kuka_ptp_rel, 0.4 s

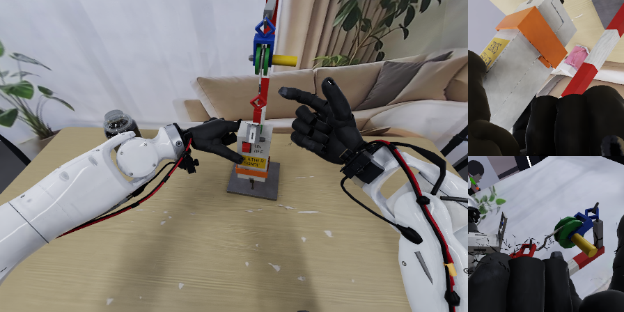R joints -89 -78 94 -115 48 35 17, 463 -111 428, 27 53 80, -73 -43 53, 69, tips -15 -99 213, 2 -189 207, -4 -128 129, 4 -129 100, 23 -132 101. L joints 40 -60 -28 -68 1 -26 -9, 525 -31 248, -44 -84 -32, 88 -47 1, 44, tips -27 124 201, -6 176 190, -21 139 96, -6 135 87, 10 128 81. Camera 161 -12 621, 68 1 -74, 0 -100 -1

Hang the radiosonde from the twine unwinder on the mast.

R: GRIP(70.5)
L: PTP_REL {A1 0.86, A2 -2.05, A3 0.72, A4 4.48, A5 4.26, A6 -3.48, A7 4.76}
L: GRIP(0.0)
